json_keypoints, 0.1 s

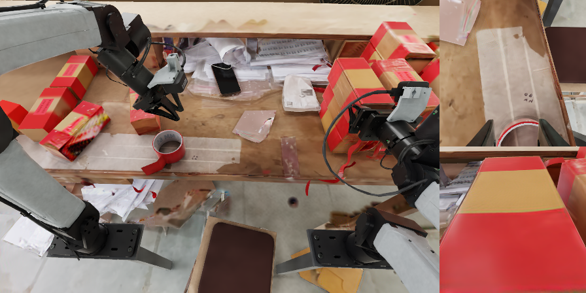R 292 -349 177, 97 3 -24, 2 -100 -2, 78. L 278 126 170, -12 -60 -79, -99 17 2, 30. Camera -82 1 553, 56 3 -83, 3 -100 -1
{"right": {"points": [176.0, -352.4, 206.2, 291.2, -299.9, 178.2, 293.6, -398.0, 176.3]}, "left": {"points": [291.5, 198.6, 264.2, 253.0, 130.4, 169.9, 302.2, 122.0, 169.2]}}

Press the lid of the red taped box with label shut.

{"right": {"points": [174.2, -352.8, 197.9, 290.2, -320.1, 171.3, 292.1, -377.3, 170.7]}, "left": {"points": [291.4, 198.6, 264.3, 252.8, 130.3, 170.0, 302.3, 121.9, 169.2]}}
